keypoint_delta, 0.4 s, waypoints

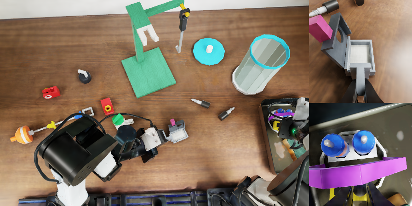R 438 844 245, 11 89 44, 97 -1 -23, 15. L 22 864 200, 82 47 34, 39 -1 -92, 9. Camera 890, -1 93 36, 100 1 0

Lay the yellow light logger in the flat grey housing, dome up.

R507442492527487519498485526 L500500500497500508503500492
